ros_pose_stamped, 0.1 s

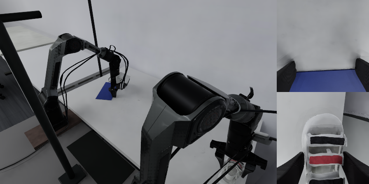R 260 -436 84, -1 -19 -98, 2 -98 19, 54. L 368 260 13, -2 1 -100, -83 -55 1, 88. Camera -138 -383 569, 61 54 -57, 66 -75 0
right_pose: {position: {x: 0.2599, y: -0.4364, z: 0.0836}, orientation: {x: 0.995, y: 0.010, z: -0.004, w: 0.097}}
right_gripper: {position: 0.0540}
left_pose: {position: {x: 0.3680, y: 0.2602, z: 0.0128}, orientation: {x: 0.881, y: -0.474, z: -0.012, w: 0.002}}
left_gripper: {position: 0.0884}

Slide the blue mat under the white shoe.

right_pose: {position: {x: 0.2600, y: -0.4365, z: 0.0838}, orientation: {x: 0.995, y: 0.010, z: -0.004, w: 0.097}}
right_gripper: {position: 0.0138}
left_pose: {position: {x: 0.3470, y: 0.2699, z: -0.0013}, orientation: {x: 0.878, y: -0.477, z: -0.045, w: 0.017}}
